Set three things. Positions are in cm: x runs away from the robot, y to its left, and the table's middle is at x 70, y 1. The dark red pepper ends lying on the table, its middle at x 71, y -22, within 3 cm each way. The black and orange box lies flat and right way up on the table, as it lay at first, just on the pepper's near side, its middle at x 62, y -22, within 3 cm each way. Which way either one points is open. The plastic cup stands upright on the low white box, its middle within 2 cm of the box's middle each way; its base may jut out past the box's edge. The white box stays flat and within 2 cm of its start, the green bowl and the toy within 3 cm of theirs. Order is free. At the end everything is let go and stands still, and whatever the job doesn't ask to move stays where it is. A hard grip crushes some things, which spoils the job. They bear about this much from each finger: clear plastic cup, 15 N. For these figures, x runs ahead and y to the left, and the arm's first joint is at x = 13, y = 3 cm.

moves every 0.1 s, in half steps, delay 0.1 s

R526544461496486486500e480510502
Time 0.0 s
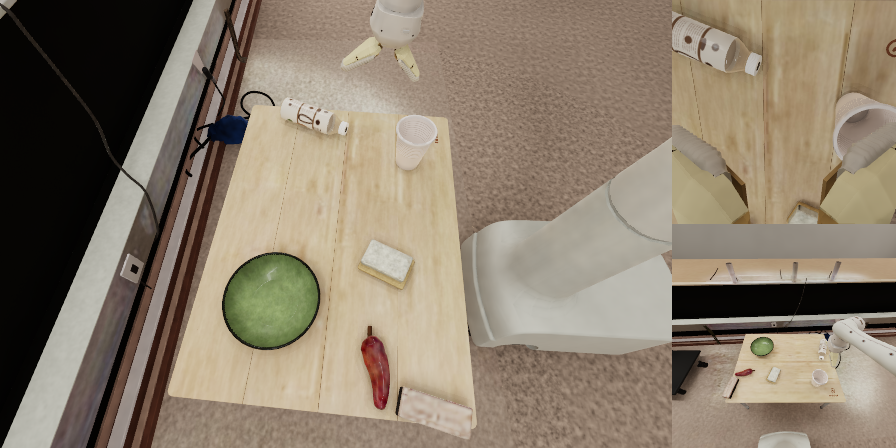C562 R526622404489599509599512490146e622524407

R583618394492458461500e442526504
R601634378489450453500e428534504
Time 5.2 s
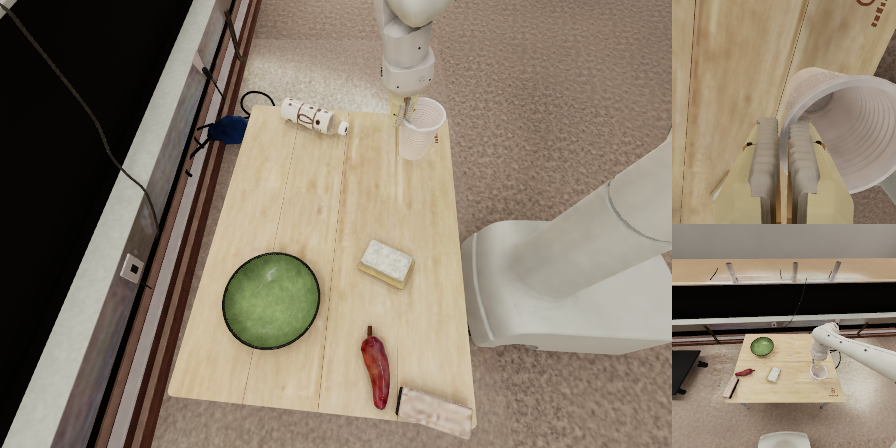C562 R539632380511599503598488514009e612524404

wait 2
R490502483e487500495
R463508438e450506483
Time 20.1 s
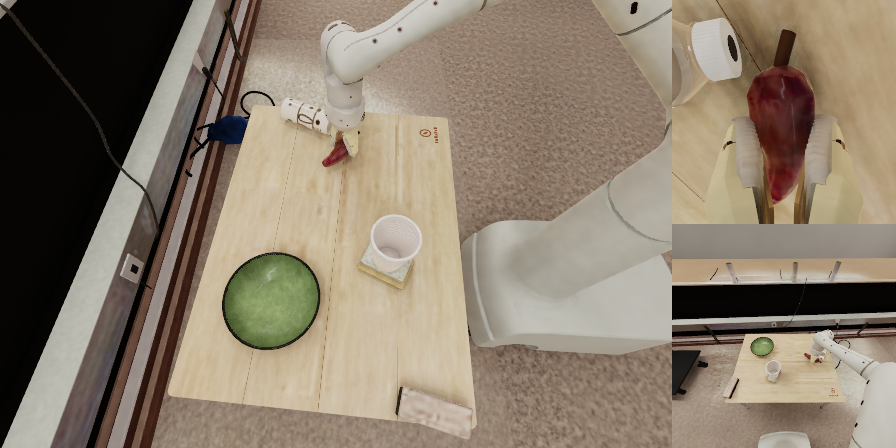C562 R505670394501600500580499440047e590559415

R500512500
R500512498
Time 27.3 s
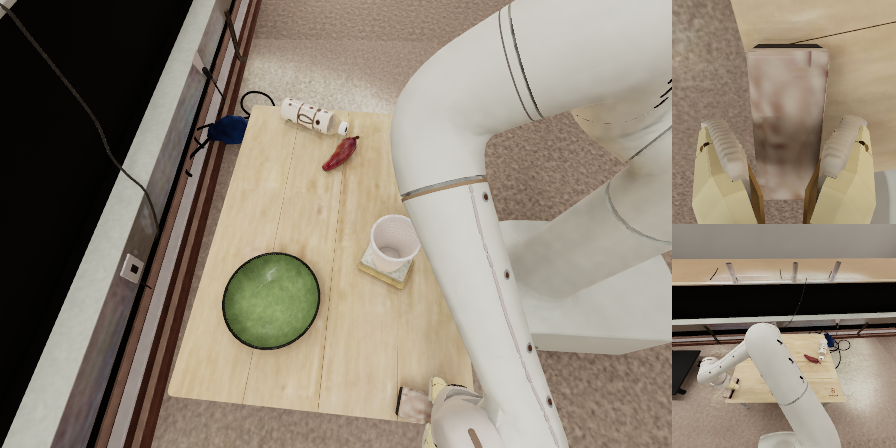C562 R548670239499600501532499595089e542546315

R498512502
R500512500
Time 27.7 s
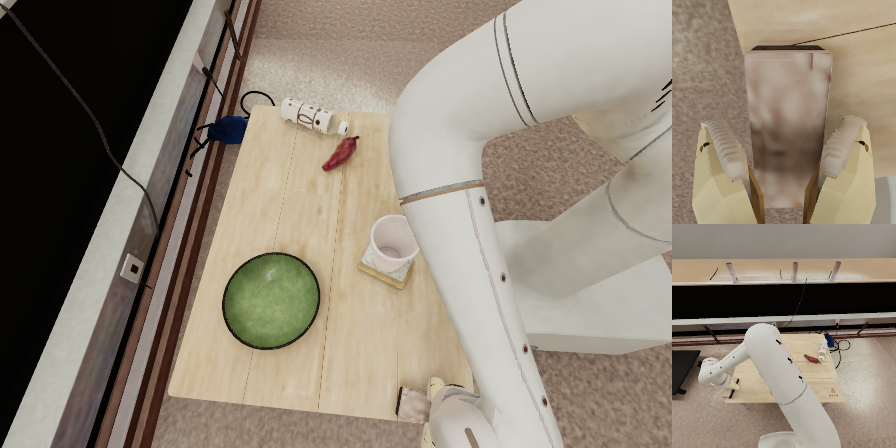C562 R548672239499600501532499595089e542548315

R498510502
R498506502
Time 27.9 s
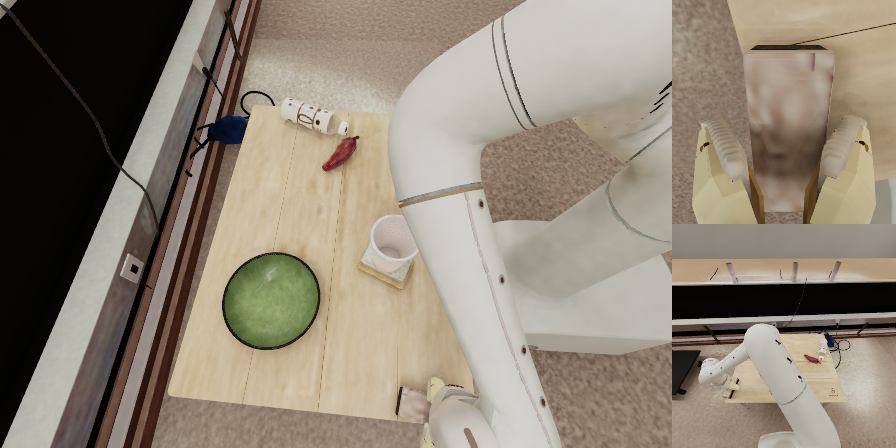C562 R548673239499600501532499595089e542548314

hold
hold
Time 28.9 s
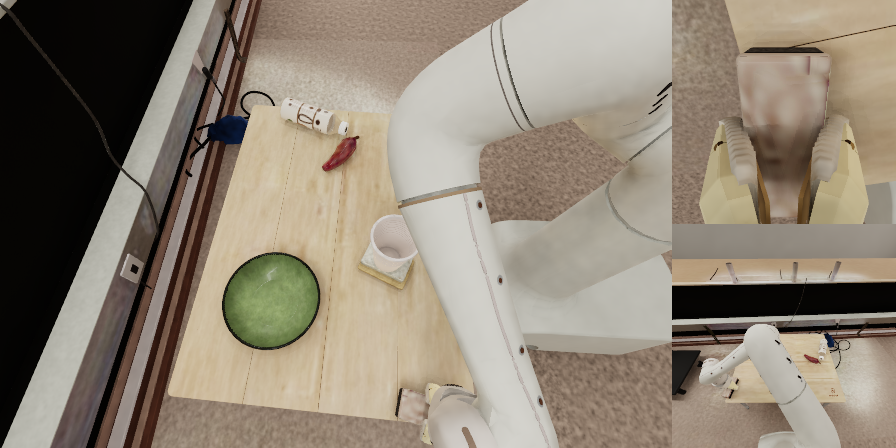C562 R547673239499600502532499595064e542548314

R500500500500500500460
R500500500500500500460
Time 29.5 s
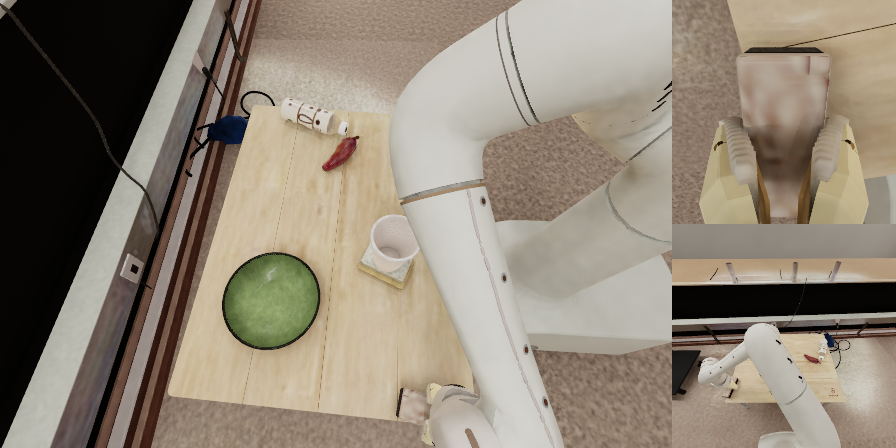C562 R548670239499600502532498595064e542546315

R495418529
R492406557
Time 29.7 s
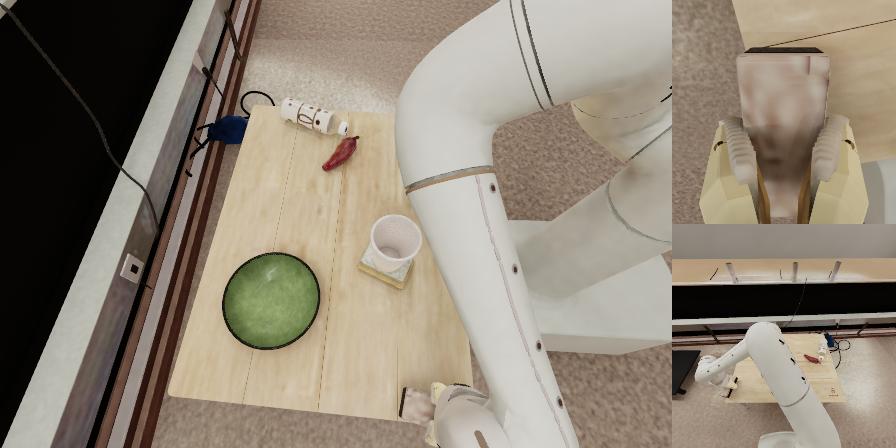C562 R548664240499600502531498595064e544542318

R486400576
R488400576
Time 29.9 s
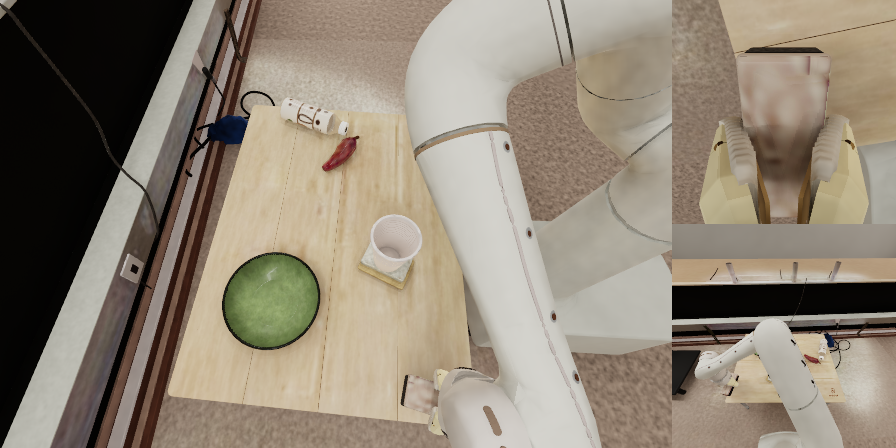C562 R547655247499600502531498595064e548537326

R488400574
R488402574
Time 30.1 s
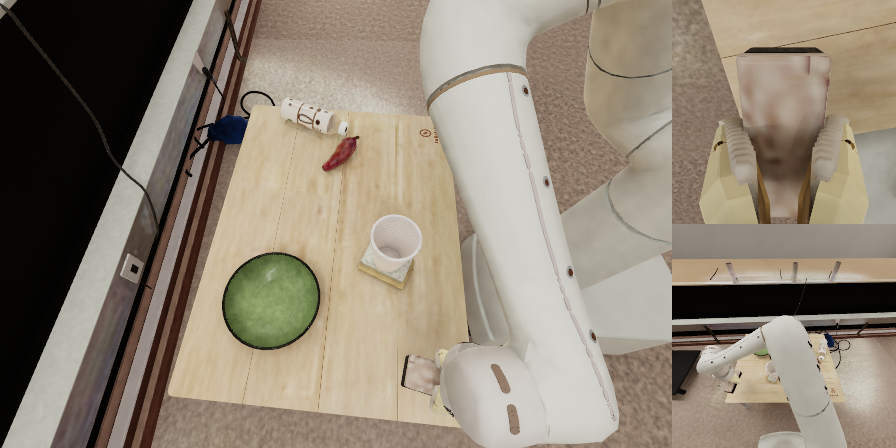C562 R547645254500600502531498595064e553530334

R488402576
R489402578
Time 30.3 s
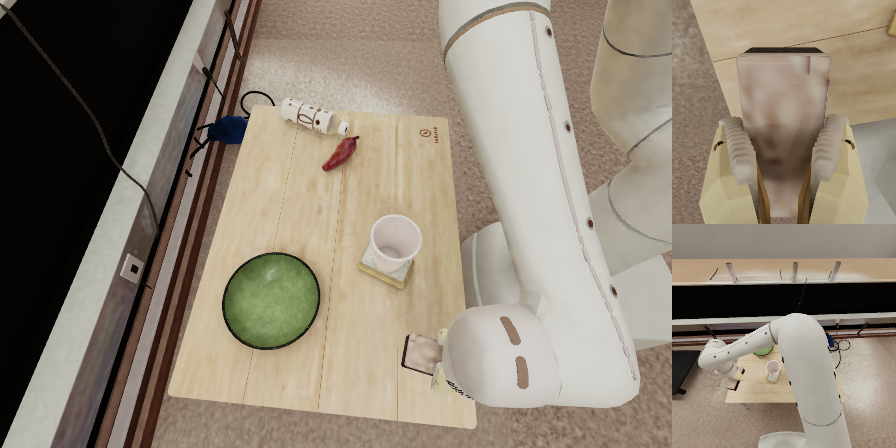C562 R546636261500600502531498595064e559525342

R493438547
R496476515
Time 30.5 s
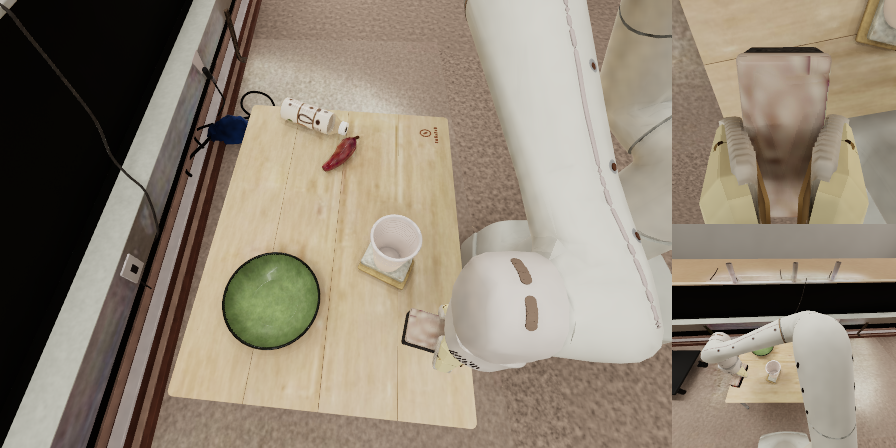C562 R545628268499600502532498595064e564521349

R502496500
hold
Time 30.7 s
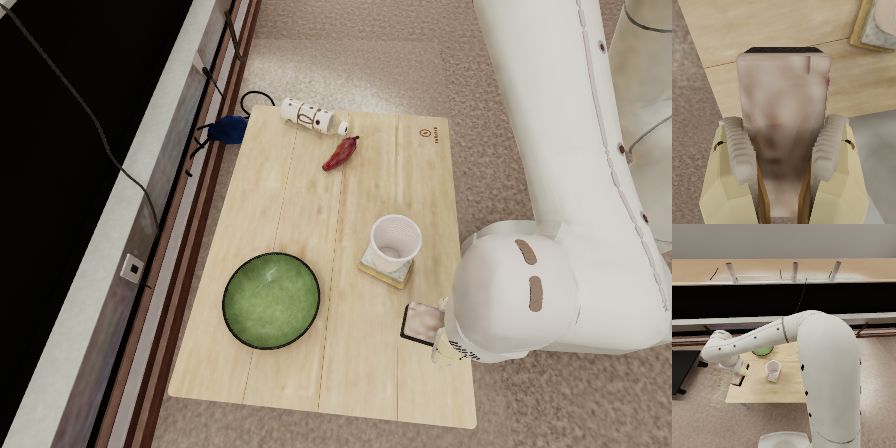C562 R545626269499600502532499595064e566519350

hold
R502496500
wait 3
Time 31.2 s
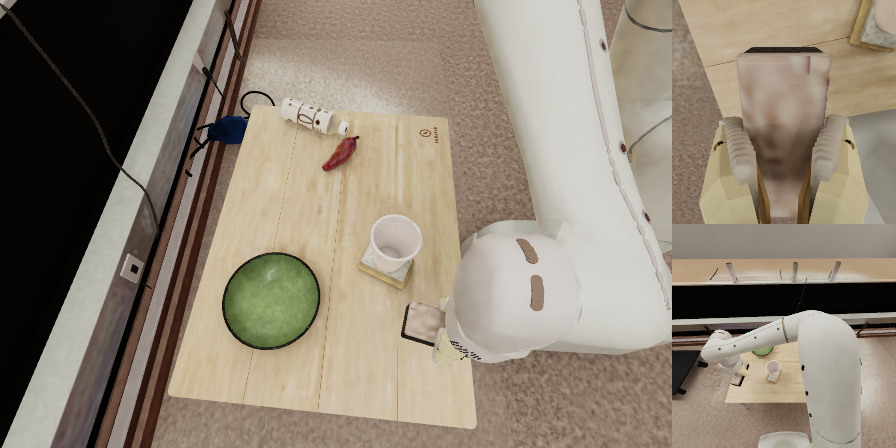C562 R545626269499600502532499595064e566519351

hold
R499500506e503500506
R491500523500494500490e508496515
R483502548500490500490e520492532
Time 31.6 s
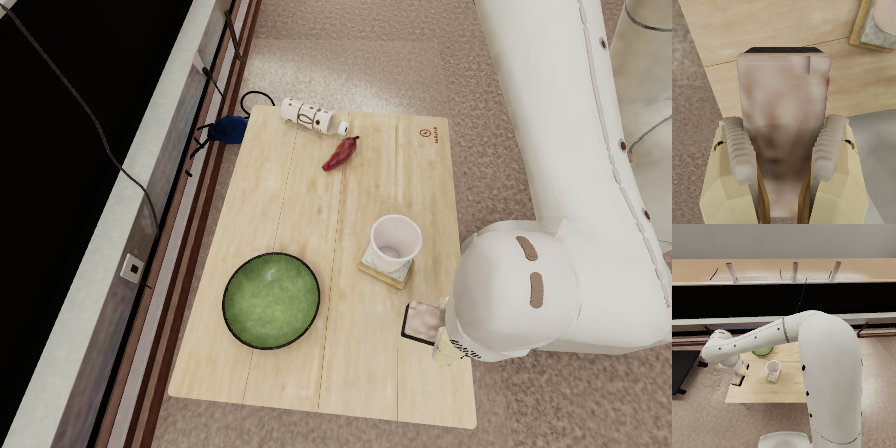C562 R544626270499600501531499595064e566519352

R474502573500488500490e529488547
R470502596500484500490e541486558
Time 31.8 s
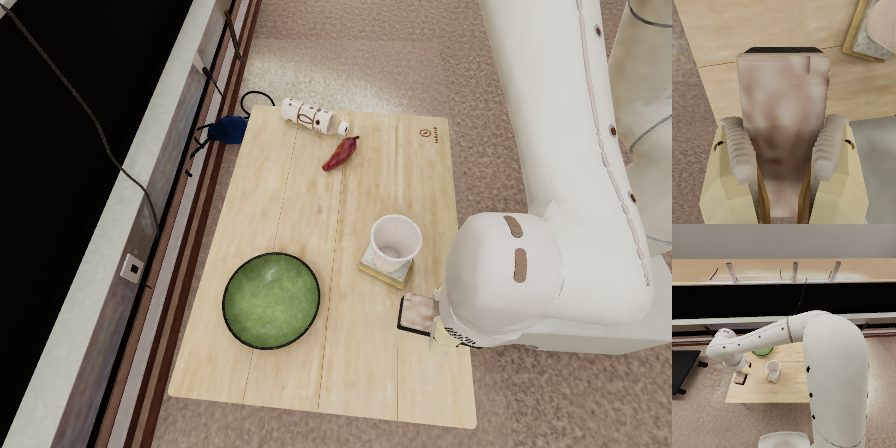C562 R543626275499600501525499597064e568518355

R472502612500482500490e550482565
R476502623500480502490e558482566
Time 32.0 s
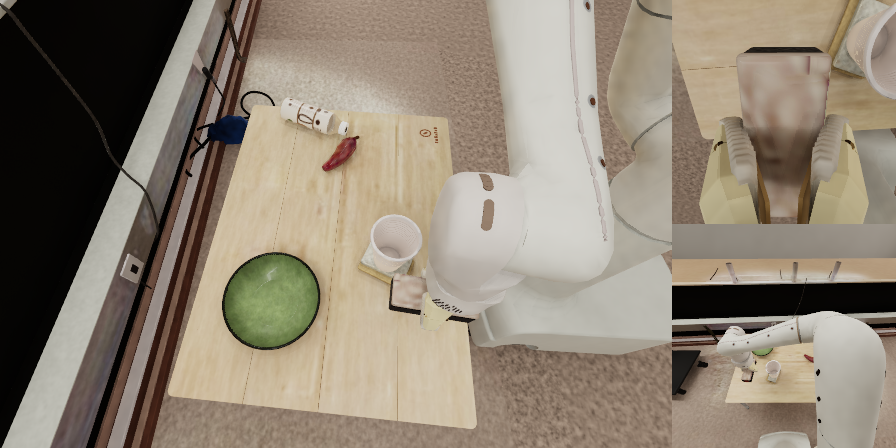C562 R540626285499600501518499598064e572517360

R480500629500480502490e564480565
R487500632502480500490e567482563
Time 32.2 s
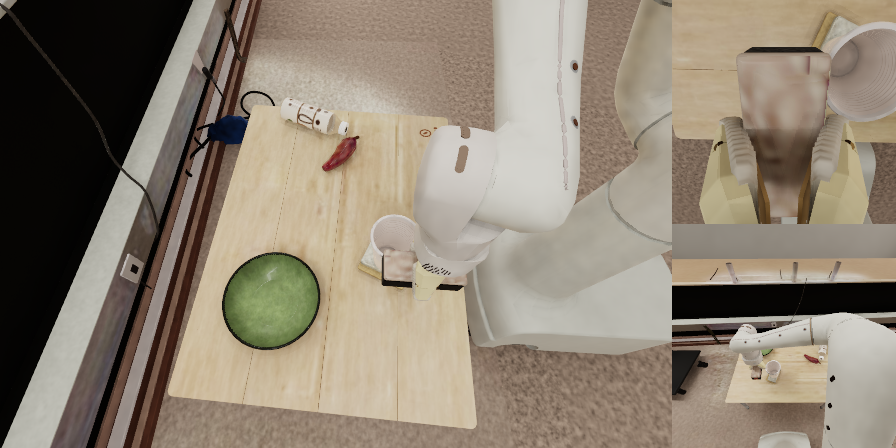C562 R538626297499600500509500600064e578515367

R494500629502482500490e569482557
R501500621500484500490e568482549
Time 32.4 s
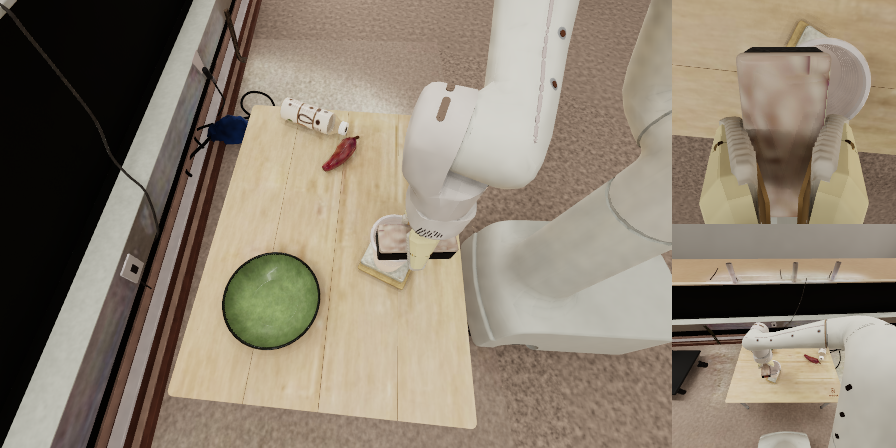C562 R537626310499600501500499600064e585513373

R506500610500486500490e565484541
R508500592500488500490e554488532
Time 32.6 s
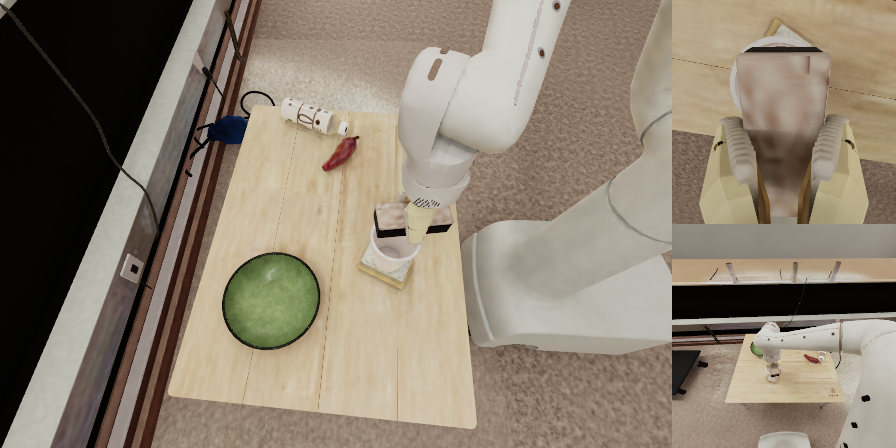C562 R537626322499600500493500600064e591512377

R508500570500490500490e541492524
R505500544e526494513
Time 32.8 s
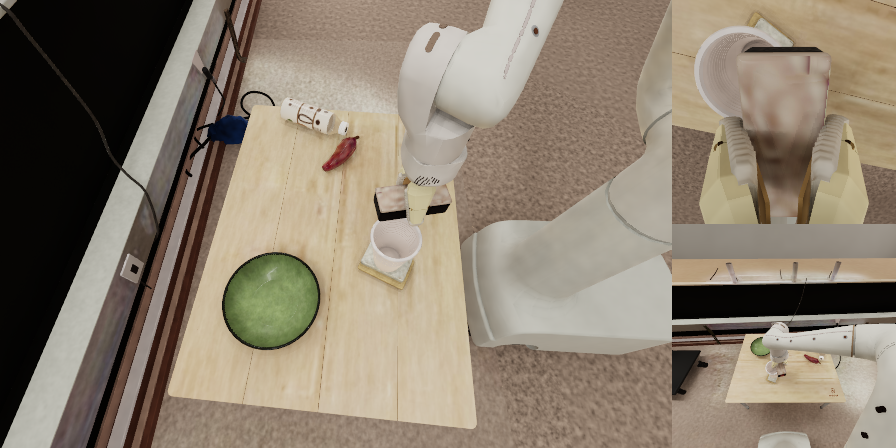C562 R538626330499600500488500599064e596511380

R502500520e511498505
R501502506
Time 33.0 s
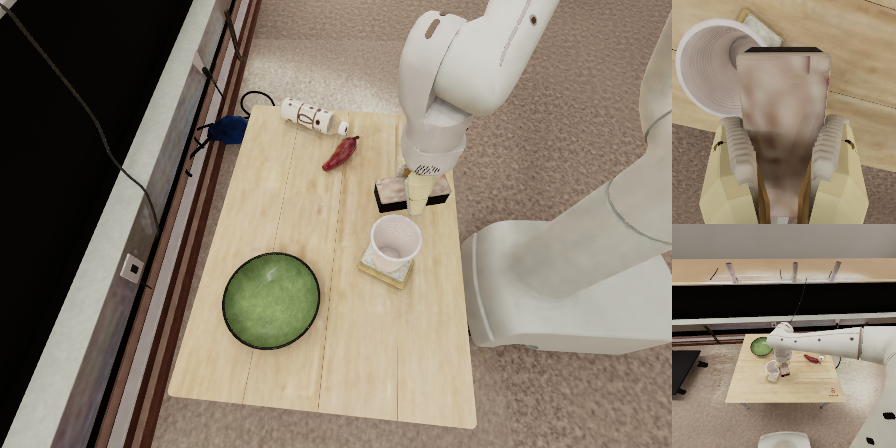C562 R538626333499600500487500599064e598510381

hold
hold
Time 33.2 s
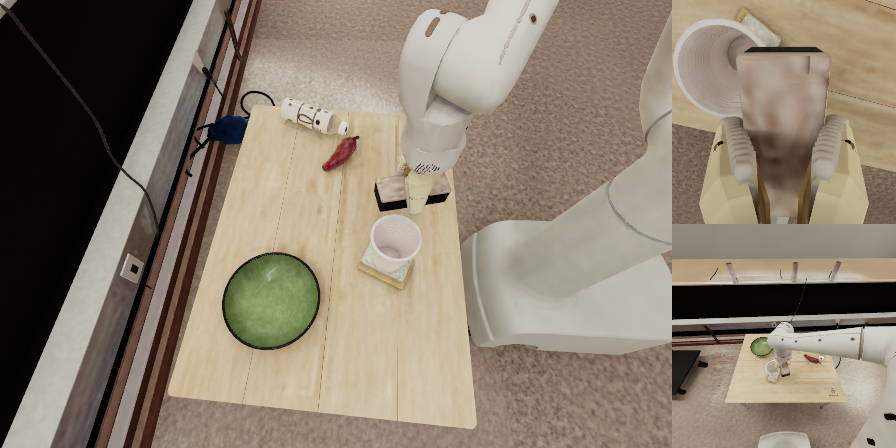C562 R538626334499600500487500599064e598510381

hold
R497506508500498500490e498502502
R487518528500492500490e493512513
R474536557500486500490e489528529
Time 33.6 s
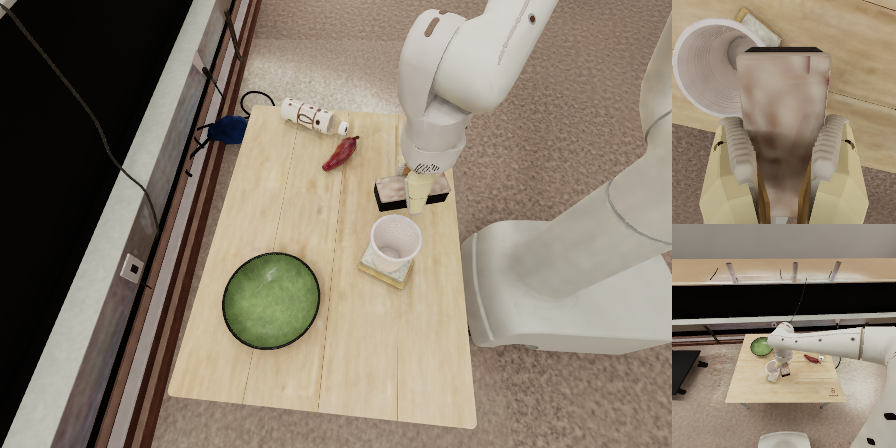C562 R538626335499600500485500599064e598511382

R465554584500482500490e487542546
R466568608500480500490e491556559
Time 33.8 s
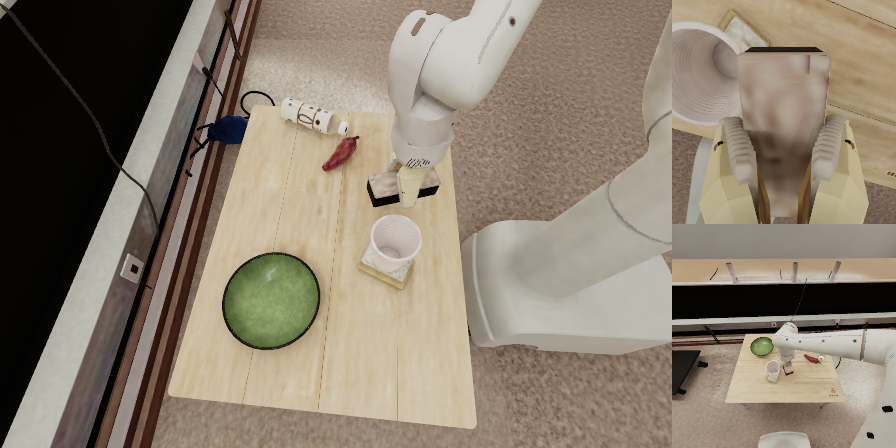C562 R534630341498600500478499598064e597514385

R472582628498476498490e498566571
R482592641498476498490e505574578
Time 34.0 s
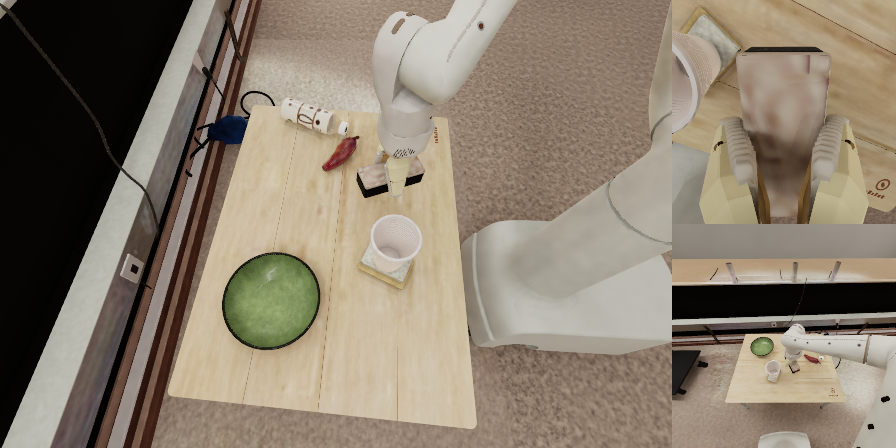C562 R530637353498600500468499595064e596519391

R493598650500478498490e515580581
R507598648500480498490e525580580
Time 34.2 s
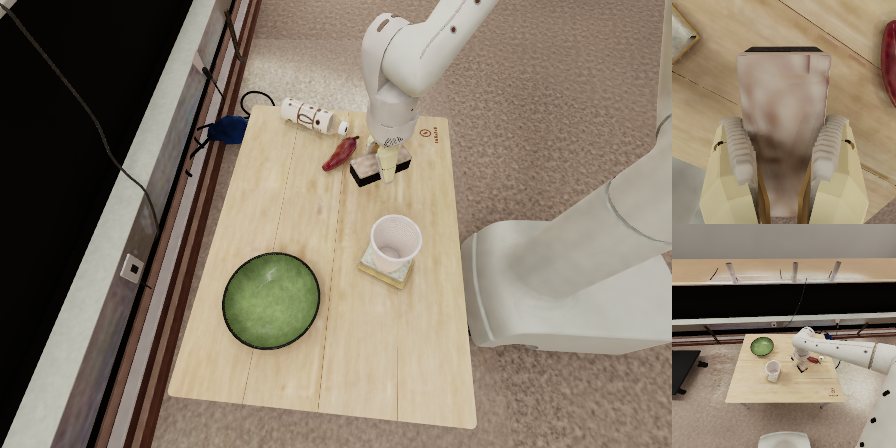C562 R528646367498600500458499591064e597526399

R519592637500482498490e530576573
R525582618500484498490e533566563
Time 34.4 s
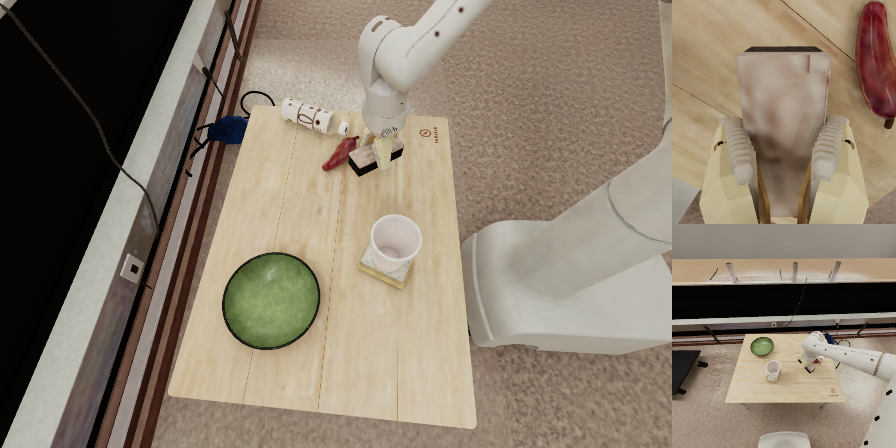C562 R528655382498600500451499587064e599534406

R524564590500488498490e529554547
R516540555e519534528
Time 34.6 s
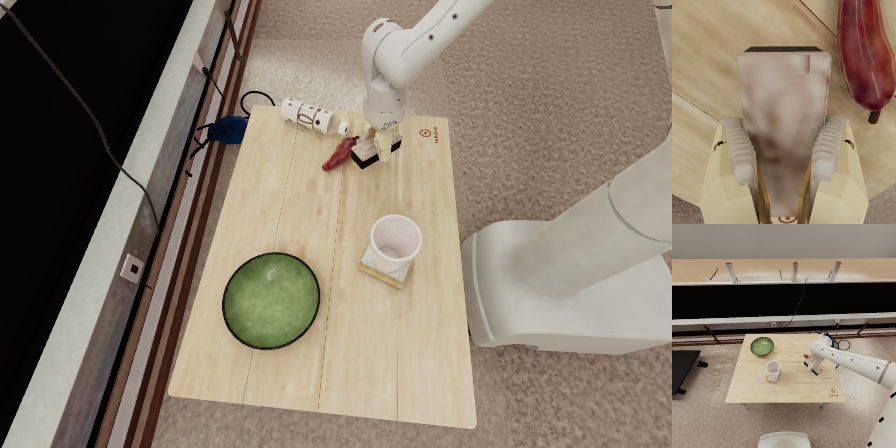C562 R530662393499600500445499584064e602540412

R508518521e509514511
R500504504
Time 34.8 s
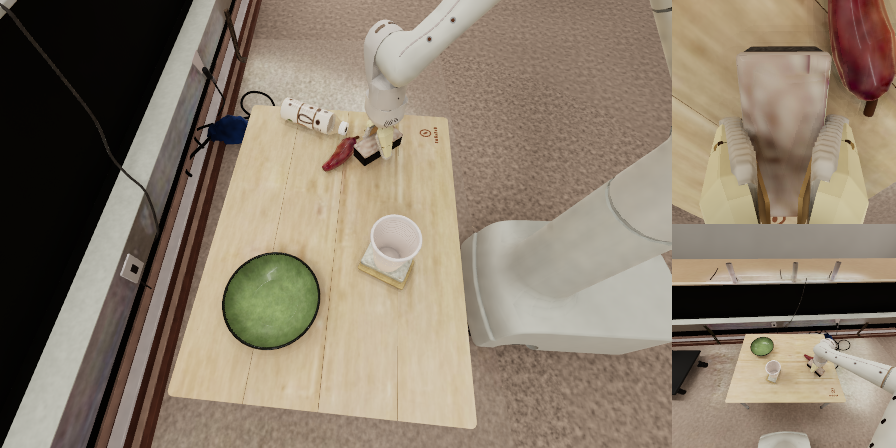C562 R532666398499600500445499583064e604543414

hold
hold
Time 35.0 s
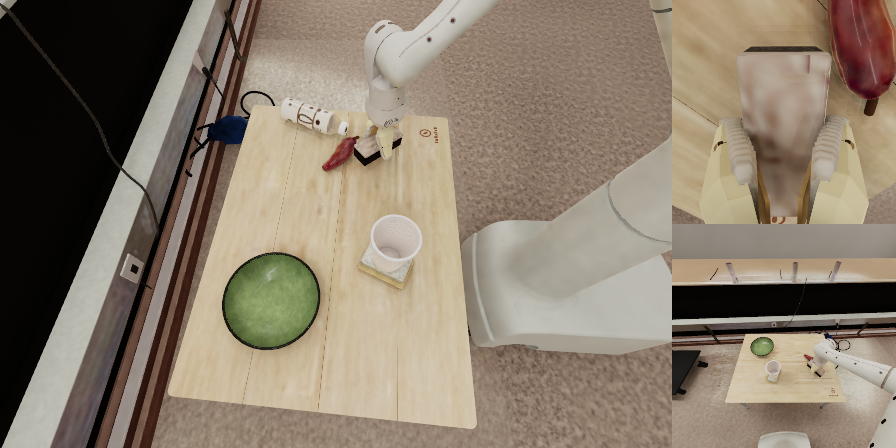C562 R532666398499600500445500583064e604543415

hold
R500508500
R500512500
R500514500
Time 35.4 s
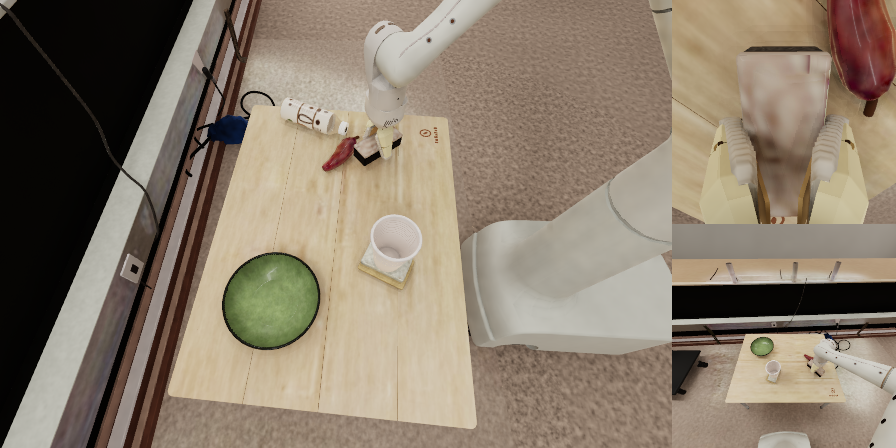C562 R532666398499600500445499583064e604544415

R500514500
R500512500
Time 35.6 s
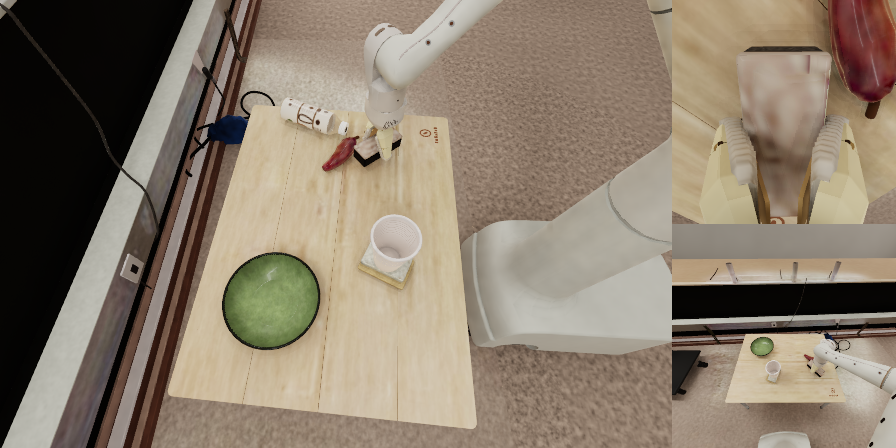C562 R532668398499600500445499583064e603544415

R500512500
R500512500
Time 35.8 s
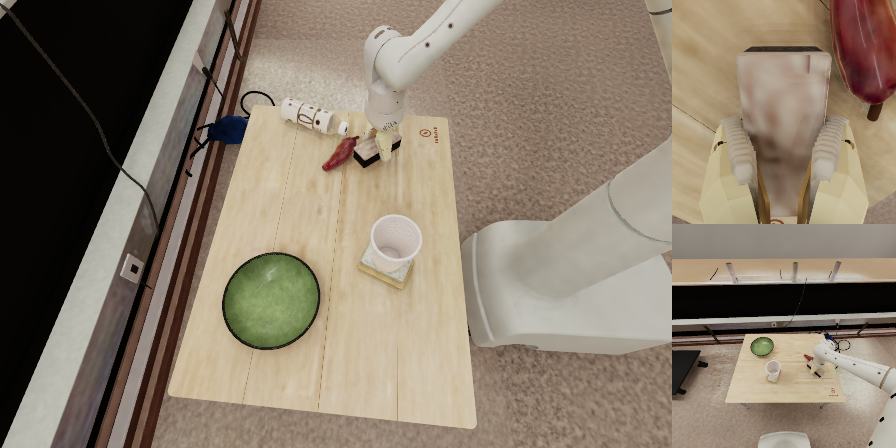C562 R532669398499600500445499583064e603545415

R500512498
R500512498
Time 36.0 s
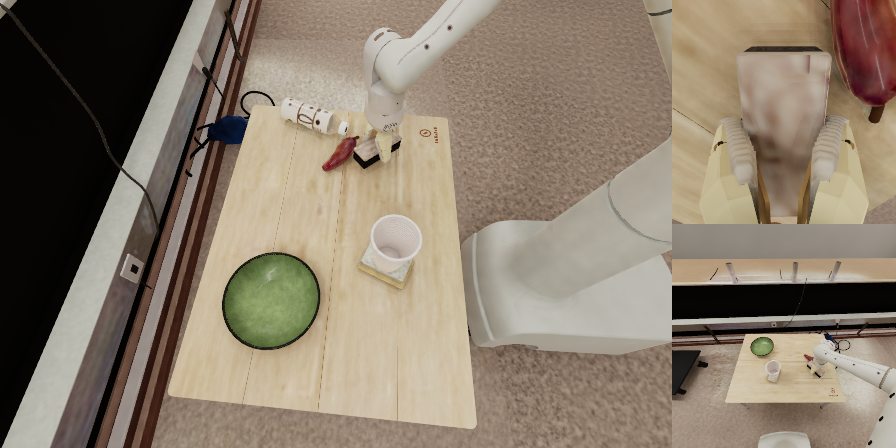C562 R532670398499600500445499583064e603545415

R500512498
R502512500
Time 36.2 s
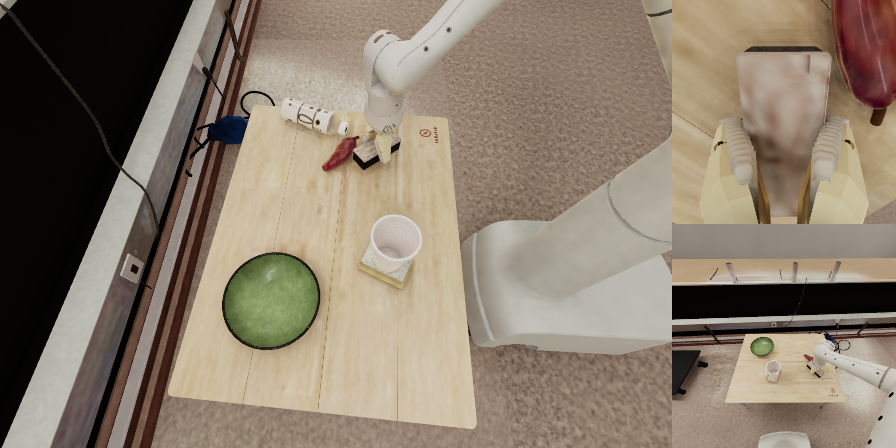C562 R532671398499600500445499583064e602546415

R502512500
R502512500
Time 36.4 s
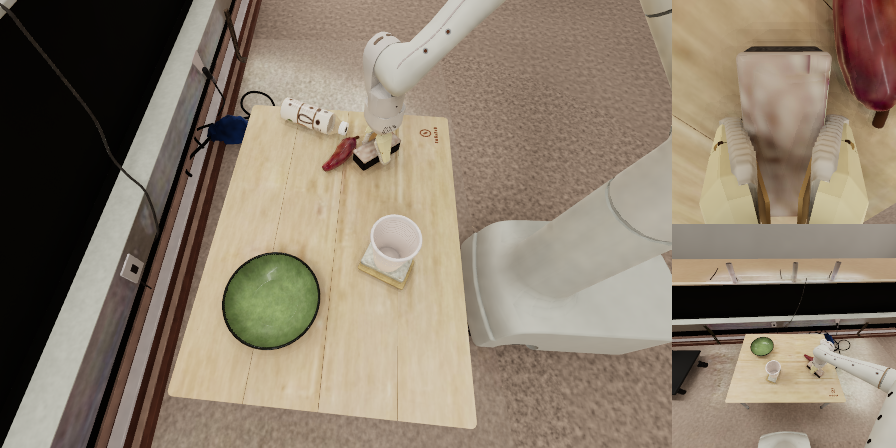C562 R532672398499600500445499583064e602547416

R500510498
R500506498
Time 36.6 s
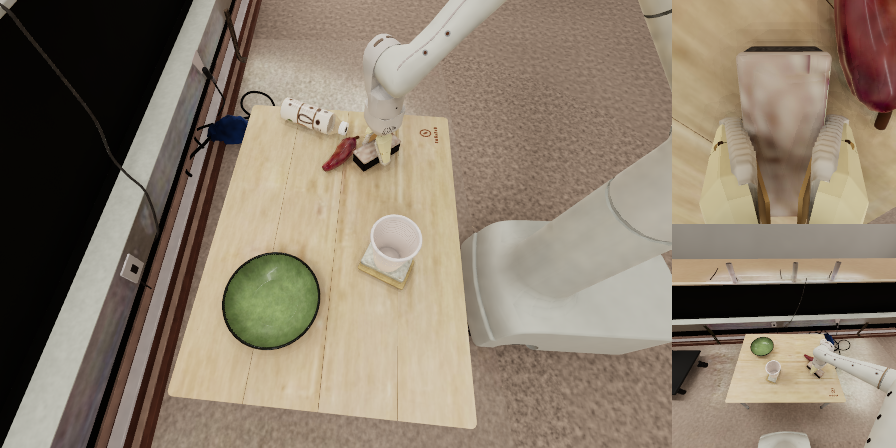C562 R532673398499600500445499583064e602547416

hold
hold
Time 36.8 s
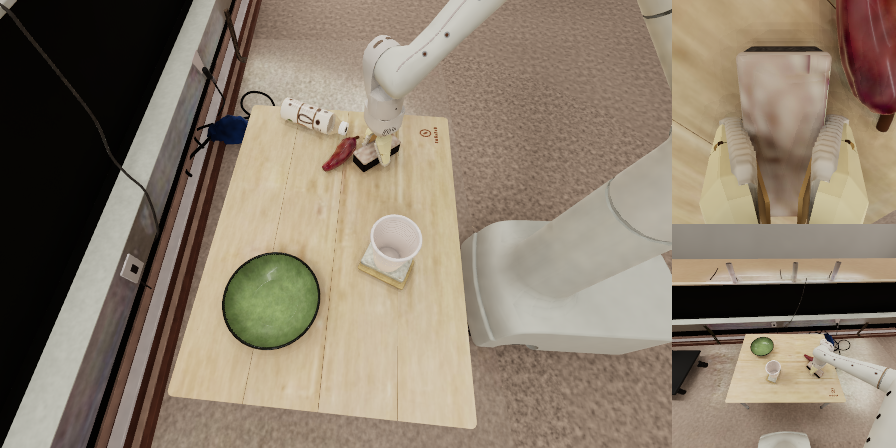C562 R532673398499600500445499583064e601547416

hold
R500500500500500500522
R500498500500500500522
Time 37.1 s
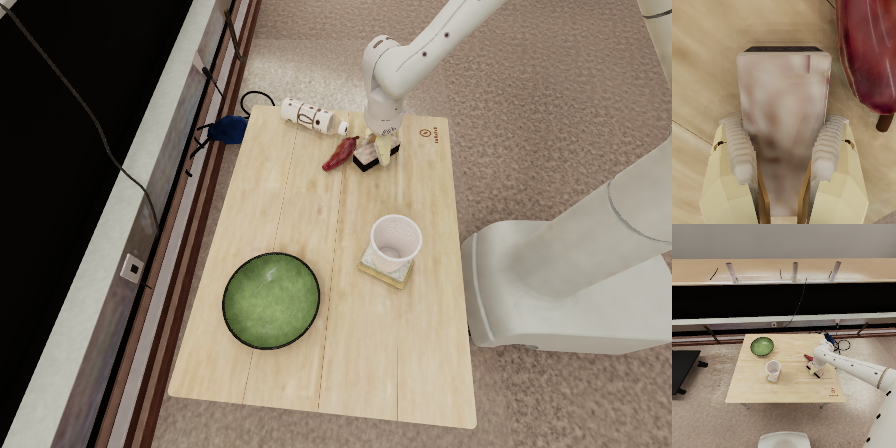C562 R532673398499600500445499583065e601547416

R500480500500500500518
R500460500
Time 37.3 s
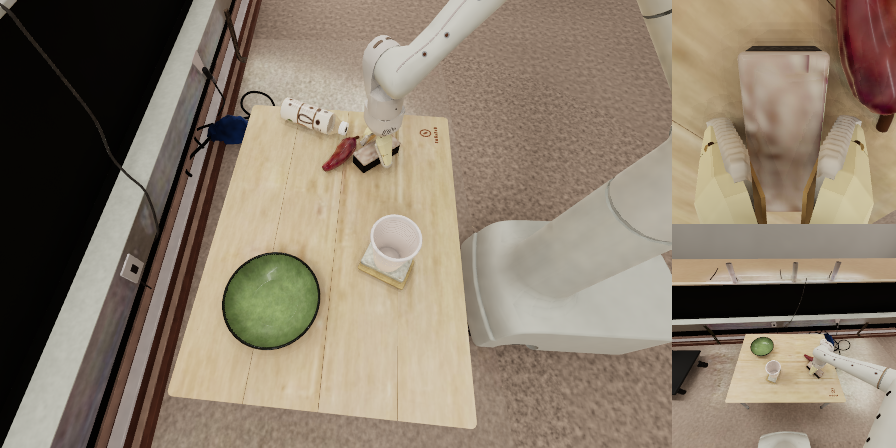C562 R532673398499600500445499583083e602547416

R500440500
R500430500
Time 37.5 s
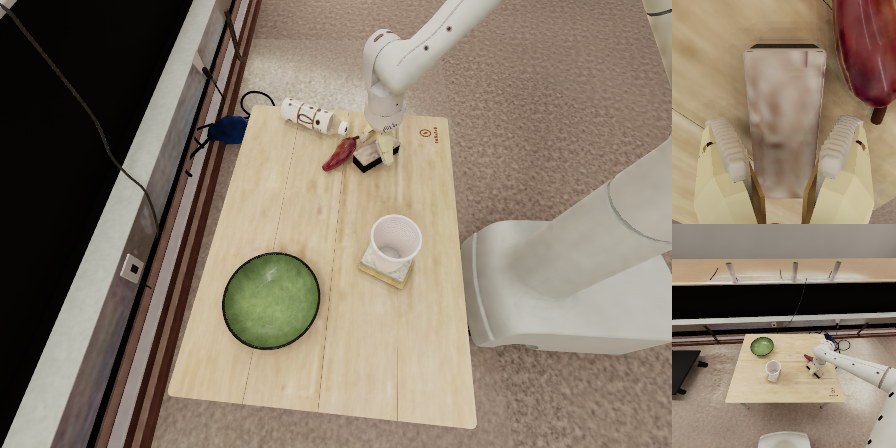C562 R532668398499600500445500583084e603545415

R498416502
R496408502
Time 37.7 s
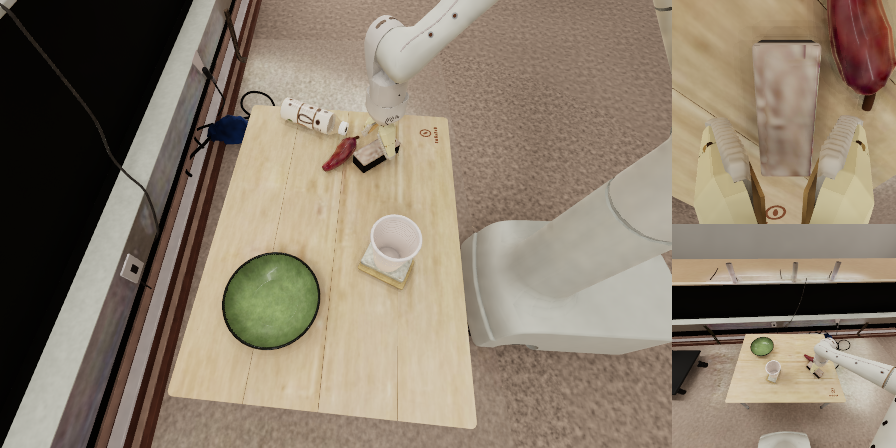C562 R532661398500600500444500583084e605541414

R496420502
R496436500
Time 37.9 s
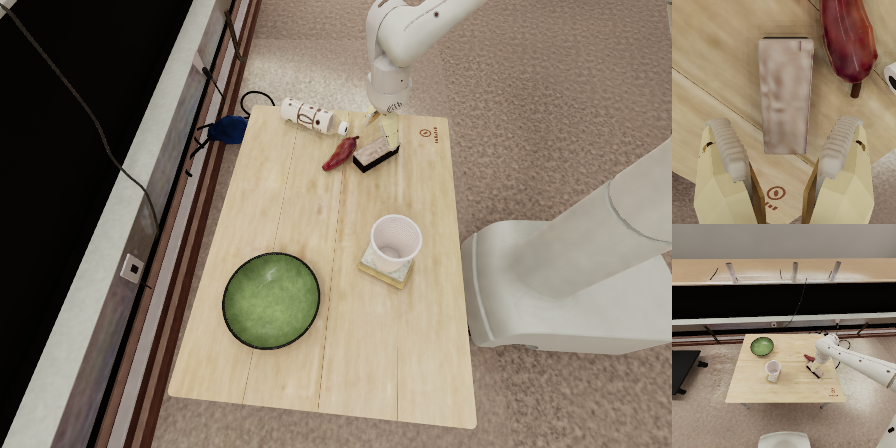C562 R532653398499600500445500583084e608537412

R498464500
R498484500
